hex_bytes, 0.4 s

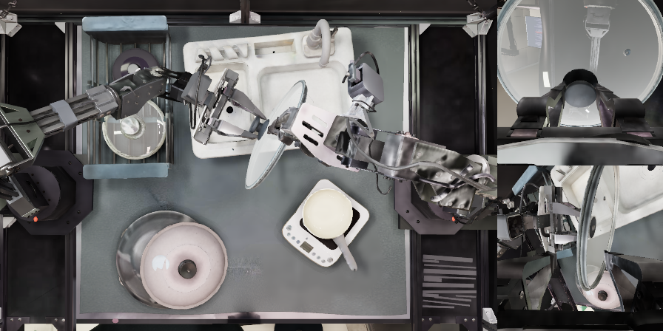R 66 623 58, -50 84 22, 76 54 -36, 54. L 21 719 88, 91 -6 -42, 42 8 90, 31. Camera 959, 1 100 2, 100 -1 0

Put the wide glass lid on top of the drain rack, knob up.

7F57F37528008008000087FC800803802808803FFF
